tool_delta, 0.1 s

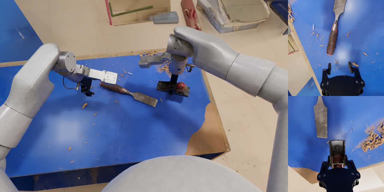R 119 702 407, 1 100 0, 25 0 97, 45. L -217 685 405, 13 96 25, -11 27 -96, 58. Camera 779, 0 89 46, 100 0 0

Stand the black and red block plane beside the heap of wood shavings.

R541518518501500512455 L531469524490498522498
